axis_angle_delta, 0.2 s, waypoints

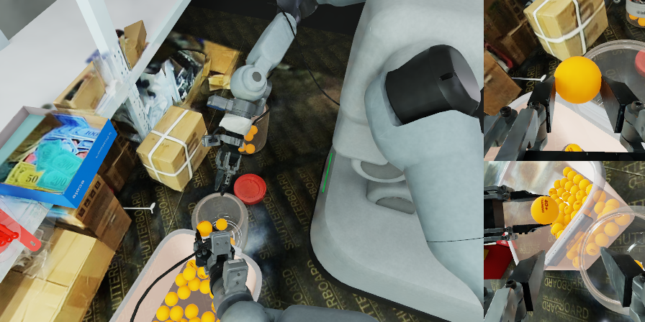R 316 225 323, 0 79 -62, 57 -51 -65, 53. L 316 335 295, 60 -66 -45, -80 -54 -27, 37. Camera 129 578 1023, 19 -54 -82, -94 -33 0

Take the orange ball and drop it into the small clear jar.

right position: -0.1 0.1 -0.1; rotation: -0.14 0.03 0.99 0.1; gripper: 5.3
left position: -0.3 -6.2 -0.1; rotation: -0.70 -0.67 -0.22 6.3; gripper: 3.4
